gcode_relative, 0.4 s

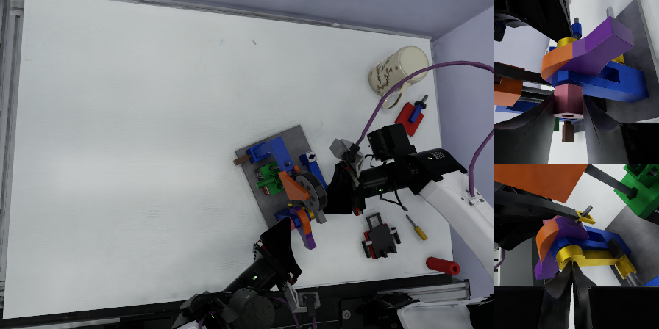R 270 -96 122, -24 90 -35, 62 -14 -77, 0. L 234 -26 118, 56 -81 -15, -48 -18 -86, 26. Camera 297 199 700, 12 -23 -97, -2 -97 23

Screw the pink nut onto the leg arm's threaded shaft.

T2 G91 G1 X-0.3 Y-0.7 Z-0.2 A1.3 B-3.1 C-0.2 S21.8
